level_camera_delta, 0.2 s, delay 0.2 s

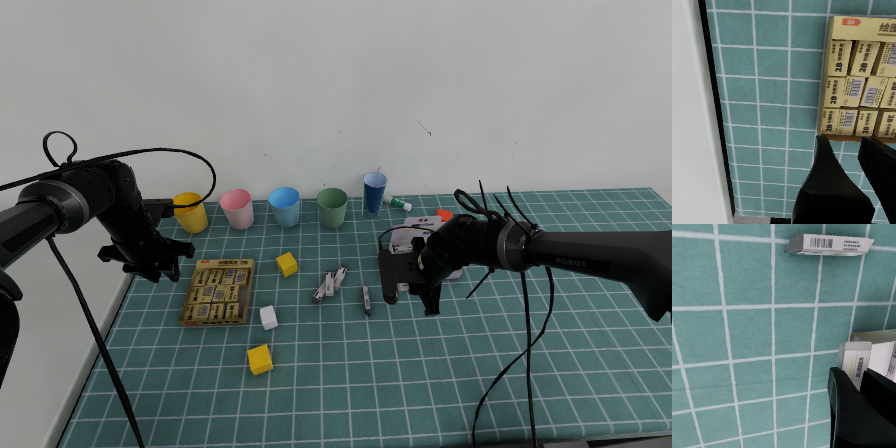R 161 542 315, -4 97 23, -6 -24 97, 14. L -312 481 302, -1 100 0, 100 1 7, 28. Camera 603, 1 75 66, 100 -1 0

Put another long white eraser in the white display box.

R539499552512498499493 L500500500500500500499
